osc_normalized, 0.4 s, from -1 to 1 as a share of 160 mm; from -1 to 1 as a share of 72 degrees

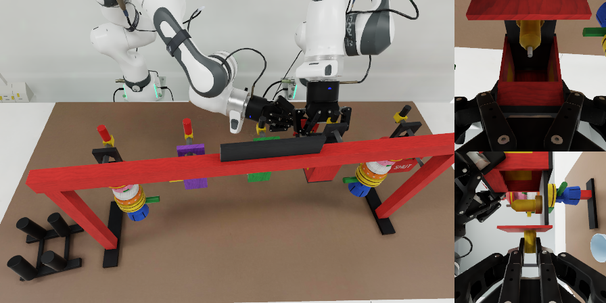R 508 201 269, 39 92 -1, 0 -1 -100, 19. L 627 217 309, 65 3 -76, -6 100 -2, 67. Camera 1047 -42 876, -58 3 -81, 3 100 2

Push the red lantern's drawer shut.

[0.169, 0.018, 0.001, 0.000, 0.000, 0.000, 1.00, -0.001, 0.002, -0.001, 0.000, 0.000, 0.000, 0.40]
